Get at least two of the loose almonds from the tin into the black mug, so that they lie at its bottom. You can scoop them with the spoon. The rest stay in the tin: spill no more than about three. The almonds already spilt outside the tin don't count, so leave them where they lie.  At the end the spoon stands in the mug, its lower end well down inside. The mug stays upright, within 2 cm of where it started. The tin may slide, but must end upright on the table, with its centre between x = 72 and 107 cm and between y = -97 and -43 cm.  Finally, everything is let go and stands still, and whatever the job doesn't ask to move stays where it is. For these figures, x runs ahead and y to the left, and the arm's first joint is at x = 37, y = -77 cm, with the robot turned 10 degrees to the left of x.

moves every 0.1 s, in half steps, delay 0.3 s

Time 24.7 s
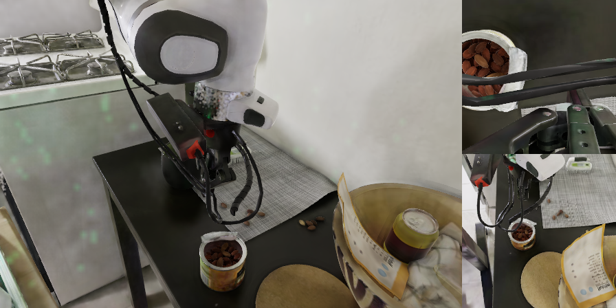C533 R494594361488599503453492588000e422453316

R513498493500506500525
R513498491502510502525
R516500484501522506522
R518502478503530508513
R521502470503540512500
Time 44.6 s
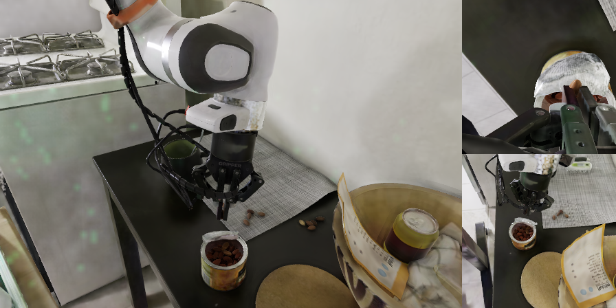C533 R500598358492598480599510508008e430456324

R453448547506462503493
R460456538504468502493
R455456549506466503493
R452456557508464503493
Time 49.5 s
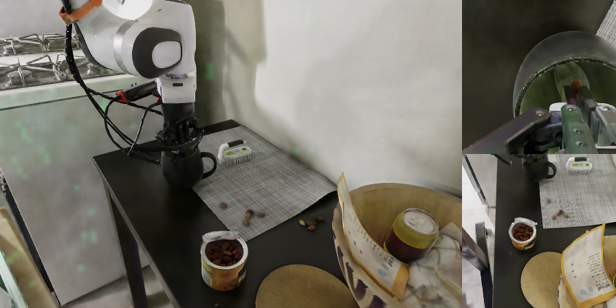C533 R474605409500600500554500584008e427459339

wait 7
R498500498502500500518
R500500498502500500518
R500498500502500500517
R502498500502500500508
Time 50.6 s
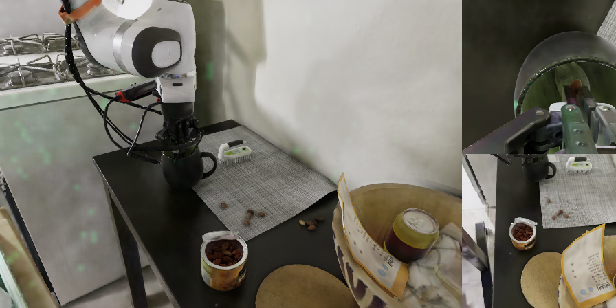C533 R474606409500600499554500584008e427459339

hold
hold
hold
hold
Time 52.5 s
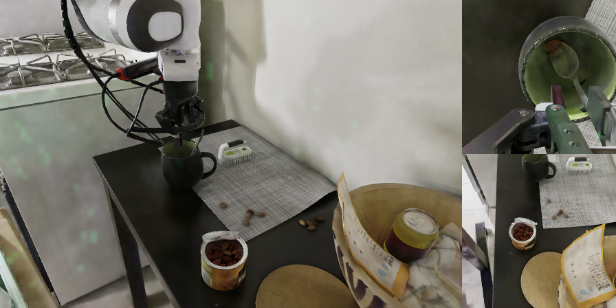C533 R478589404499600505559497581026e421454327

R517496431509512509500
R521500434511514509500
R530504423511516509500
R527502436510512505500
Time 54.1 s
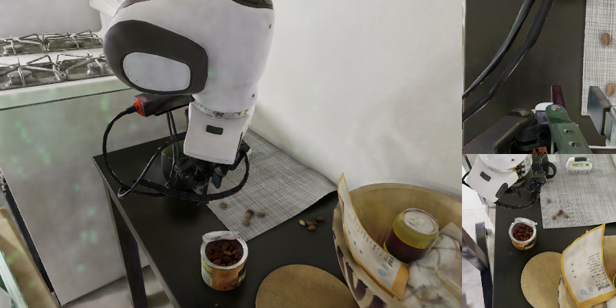C533 R496589359490594532581489558026e418452308

R541534436507512511500
R545534440507512511500
R547534441507512511500
R544534446505512511500
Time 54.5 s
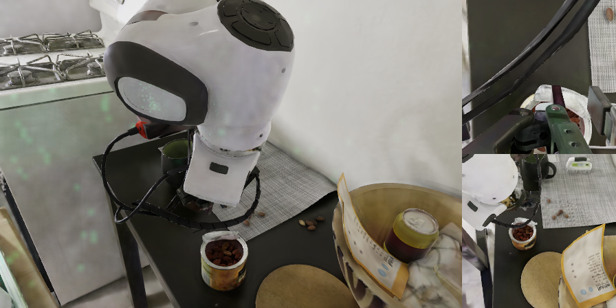C533 R498593350490592539586488550026e421452308

R540538460505510511500
R535540474505510511500
R530540483505508511500
R528538485503506510500
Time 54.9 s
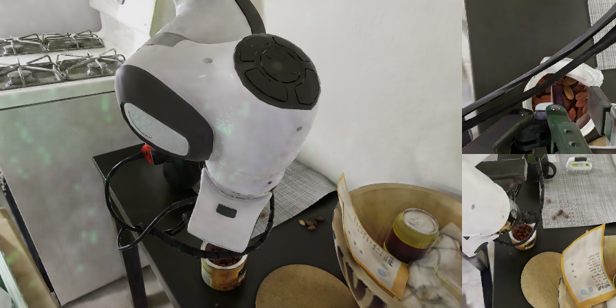C533 R502596342490589544589488544026e426453310

R526534487501504508500
R523530492501504506500
R520528498501504506500
R516526502501504506500
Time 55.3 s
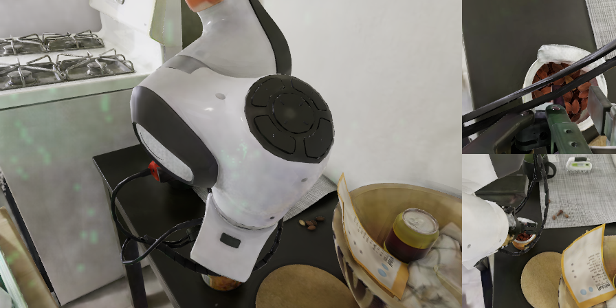C533 R503600340489587548591490539026e431455313

R516524502499502506500
R516520502
R516516502
R516512502
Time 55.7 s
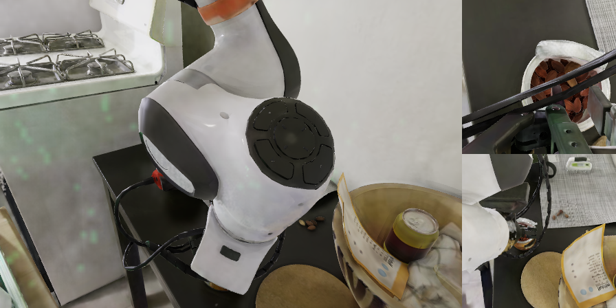C533 R504603340490586550592490537026e434456315

R516510502
R516510502
R516510502
R516510502
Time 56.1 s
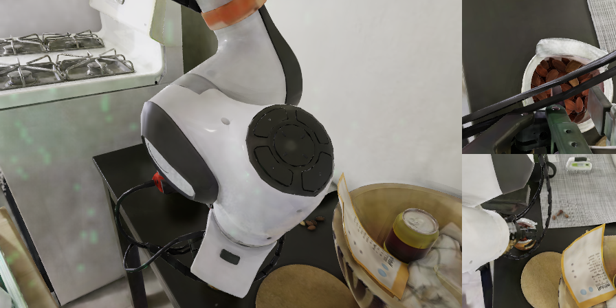C533 R504603340490586550592490537026e436456316

R516510502
R516510502
R514512499
R508510499
R504508498
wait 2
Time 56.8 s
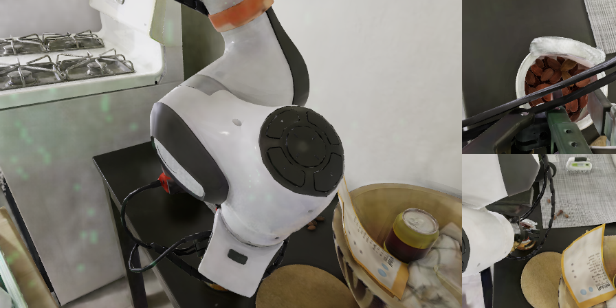C533 R505604341488586549592491538026e437457317

hold
hold
hold
hold
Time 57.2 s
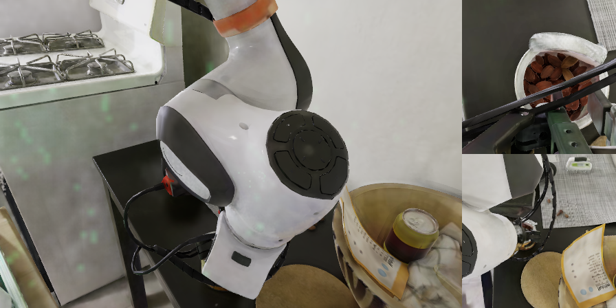C533 R506605340488587549592492538026e438458318

hold
hold
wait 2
R500500504500500500488
R499504508500500500489
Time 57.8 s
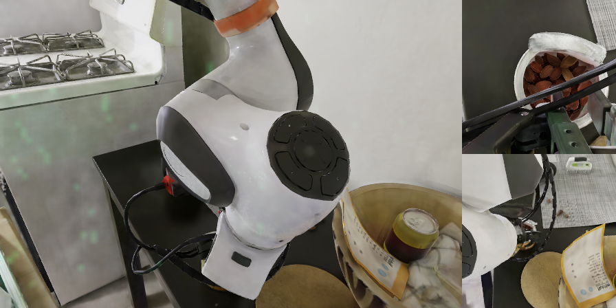C533 R506605340488586549592492537026e438458318

R498514516500500500491
R498524522
R498532522
R498536518
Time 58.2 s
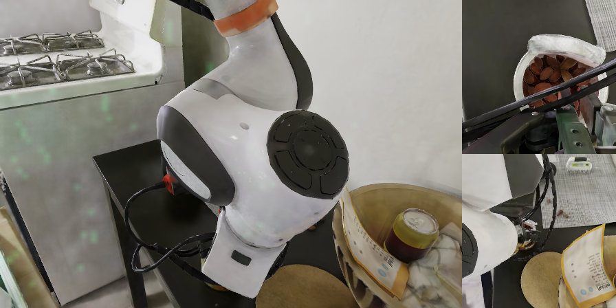C533 R506605342488586549593492537014e439458319

R501536510
R504534504
R506532503496498496500
R506532501496498496500
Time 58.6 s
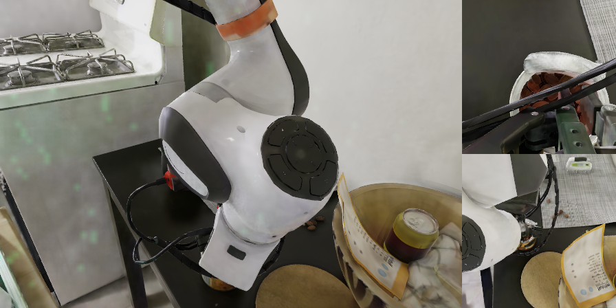C533 R504608346487585551593493536014e440459320

R506528499494496495500
R504526496494496495500
R504526496495496493500
R504522496495496493500
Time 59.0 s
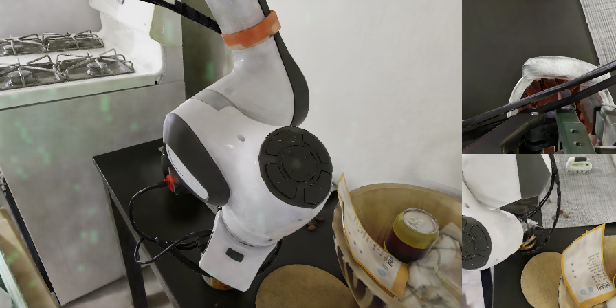C533 R504610348486585551593494535014e442460322

R505520494495496493500
R505516492494496495500
R507514491494498495500
R505514490494498495500
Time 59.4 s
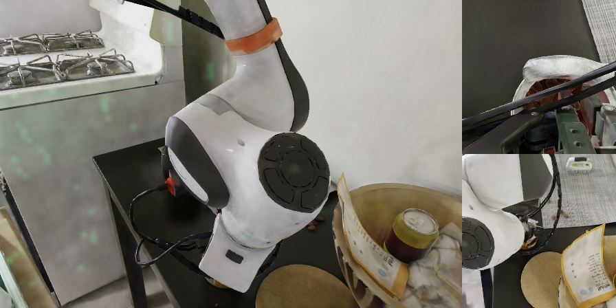C533 R504611348486585551593493536014e443461323

R505514490494498495500
R505514490494498495500
R505514490494498495500
R505514490494498495500
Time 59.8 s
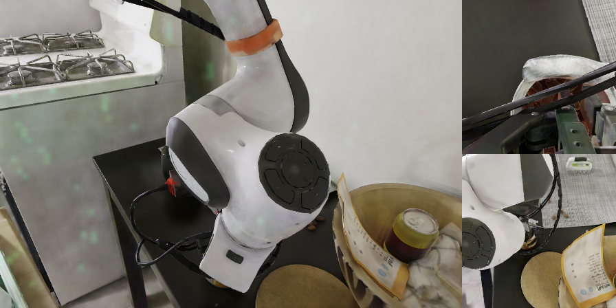C533 R504612348486585551593493536014e444461324

R505512492494496495500
R503510494496496496500
R502506498
hold
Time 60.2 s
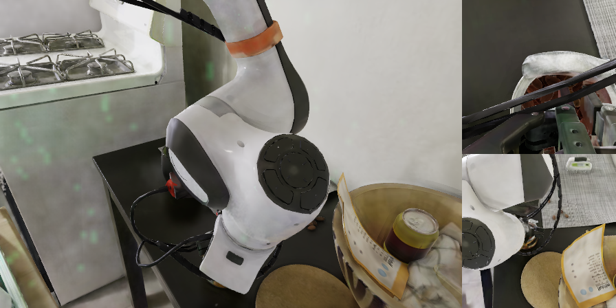C533 R505613348487585550593493536014e444461324

hold
hold
hold
hold
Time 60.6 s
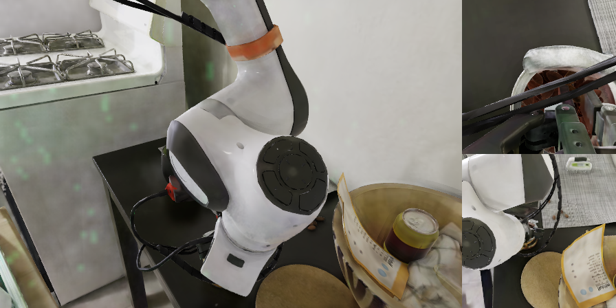C533 R505613347487586550593492537014e444462324

hold
hold
hold
hold
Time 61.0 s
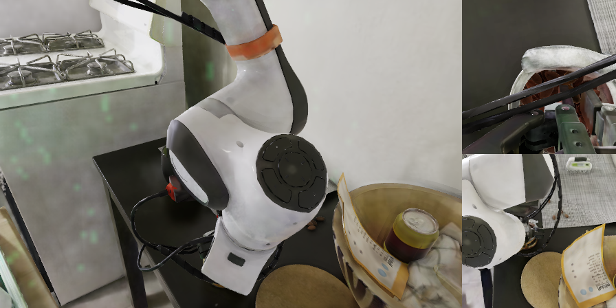C533 R505613348488586549592492537014e444462325

R498500500500504498500
R500500500500506498500
R498500504500508496500
R494502503502508496500
R491502505502508496500
R489500505502506496500
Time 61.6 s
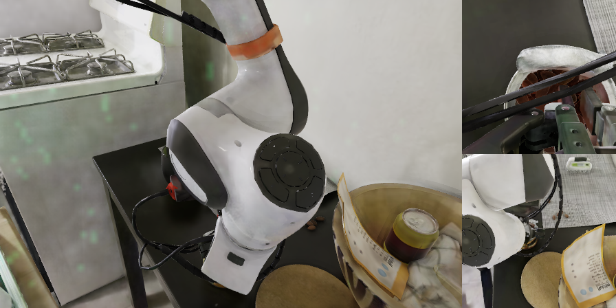C533 R506613348490586550593491535014e444462325

R489500505
R489498505
R490496503
R490496503
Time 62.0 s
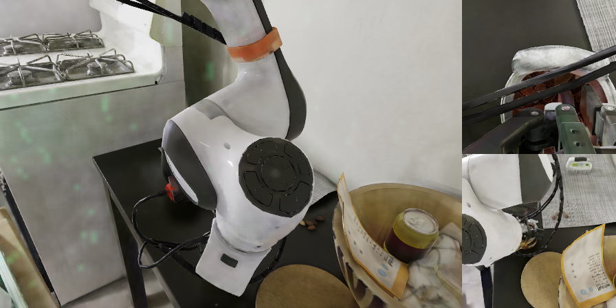C533 R506614348494586551594488531014e444462325

R490496503
R490496503
R490496503
R490496503
R492494501
R494494501
R498492502
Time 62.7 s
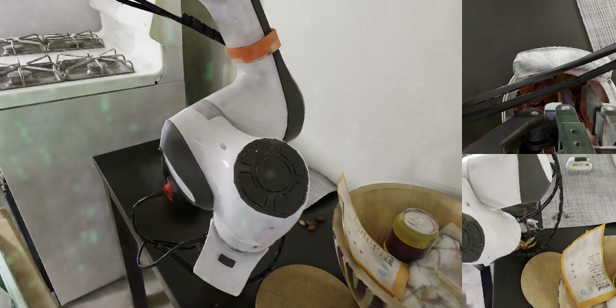C533 R506615348494586551594488531014e444462325

R500490502
R500490502
R500490502
R500488504
R500488504
R500490504
R498490502
R498492502
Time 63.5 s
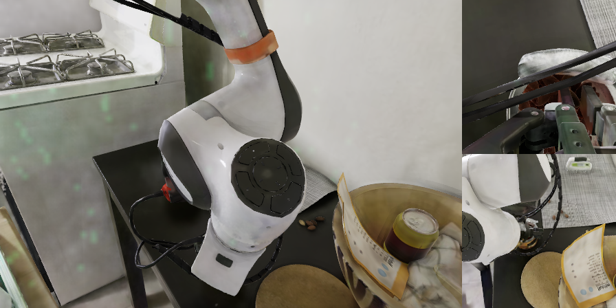C533 R505615349494586551594488532014e444462325

R498492500
R498492500
R498492500
R498492502
R500492502
R500492502
R500494500
R498494500
R498496500
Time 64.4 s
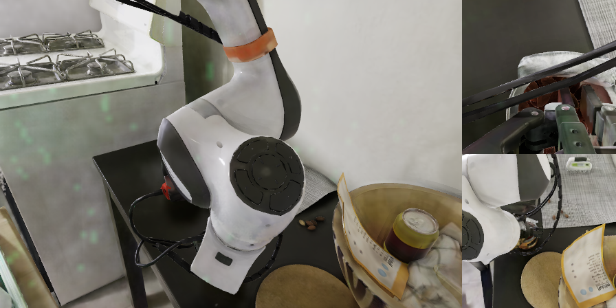C533 R505614349494586551594488532014e444461325

R498496500
R500496500
R500496500
R500496500
R500496500
R500496500
R500496500
R500498502
R500500502
R502504504
R502506504
R502510504
R502512504
R502512502
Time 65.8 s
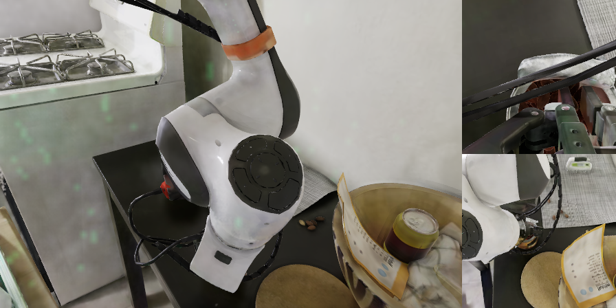C533 R505614349494586551594488531014e443461325

R502512500
R502512498
R502512498
R502512498
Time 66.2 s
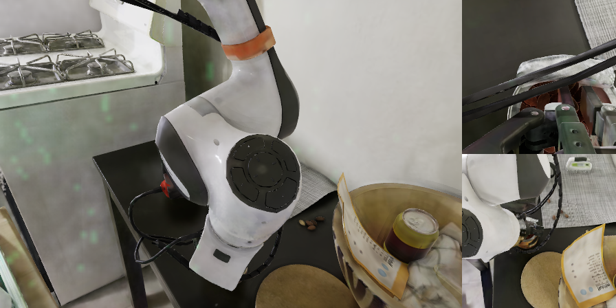C533 R505614350494586551594488531014e443461325

R502510498
R504508498
R506504499
R508502499
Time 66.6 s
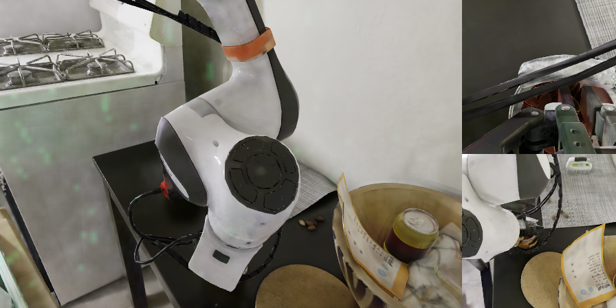C533 R504615350494586551594488531014e444461325

R508500501
R508500501
R508500501
R508500501
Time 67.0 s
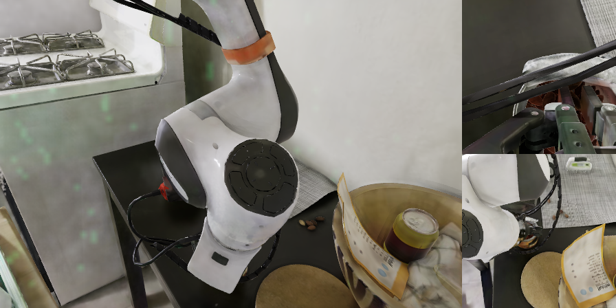C533 R504615350494586551594488531014e444462325

R508500501
R508500501
R506502501
R504502500
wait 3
R500496500
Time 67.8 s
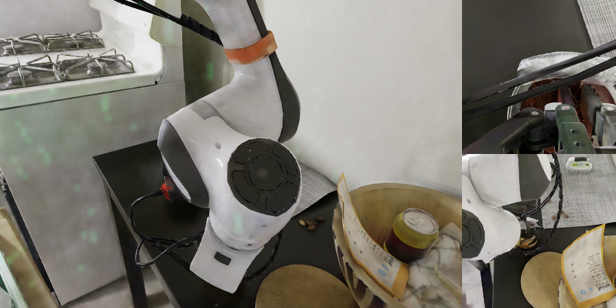C533 R505615350494586551594488531014e444462325

R500492500
R500488498
R498482496
R498482496
R496482498
R496482498
R496484498
R496484498
R494484497
R494484497
R494484497
R494484497
R494484497
R494484497
R494486497
R492490497
R490494497
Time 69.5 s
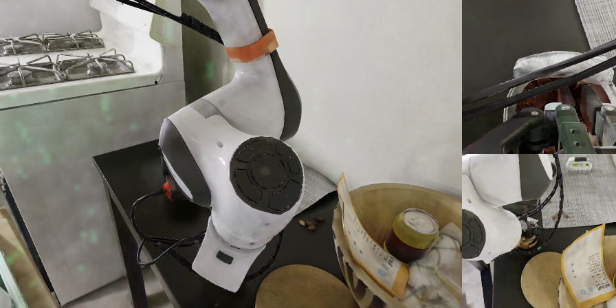C533 R506614350494586551594488532014e444461325

R490498499
R494502499
R496502502
R498504502
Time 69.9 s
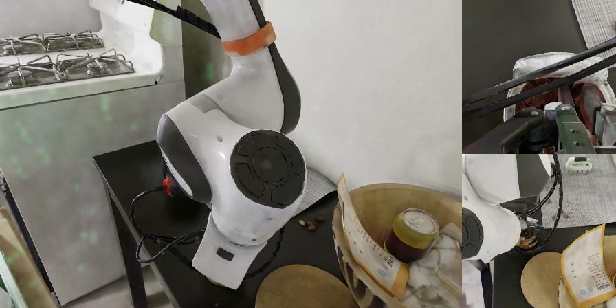C533 R505613349494586551594488531014e443461324

R498504502
R498504502
R498504502
R498504502
R498504502
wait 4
R498500500500500500509
R498498498500500500509
R498498498500500500507
hold
hold
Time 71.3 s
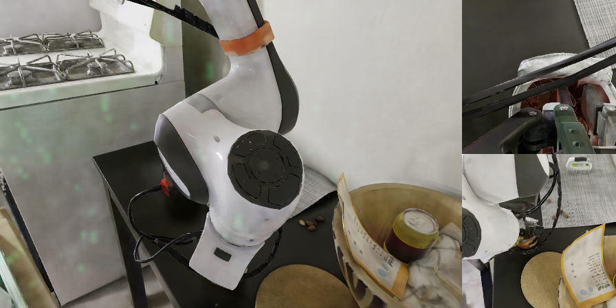C533 R505613349494586551594488531024e442460324

hold
hold
hold
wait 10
R500498498500498500500
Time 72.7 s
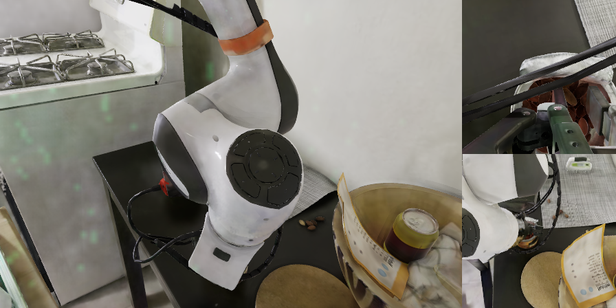C533 R505612349494586551594488531024e442460323

R500496498502496500500
R505490494504490500500
R507486493506486503500
R511482491508480503500
R517482490512478501500
R519486490514474501500
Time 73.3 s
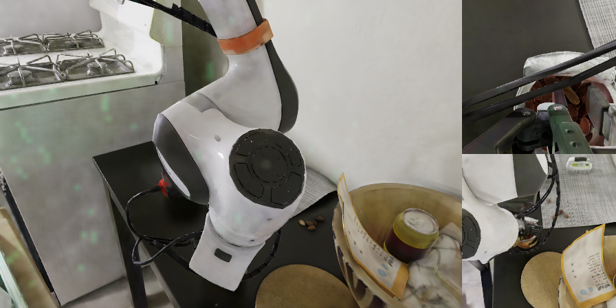C533 R504612348491586551593488535024e442460323

R519490490514470501500
R519496490514468503500
R519504490512466503500
R519512492510472503500
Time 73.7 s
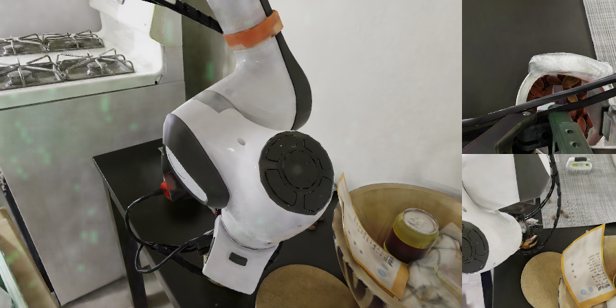C533 R504608347484582554589488545024e442460321

R519518492506476503500
R517522494504484502500
R515520496502490500500
R514518497502494500500
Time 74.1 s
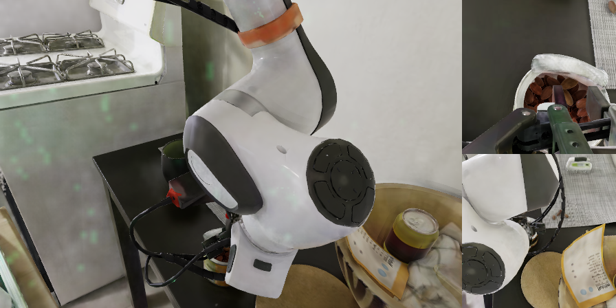C533 R504605346476579556582486555024e444461321

R512516497502494500500
R514516497
R514516497
R514516497
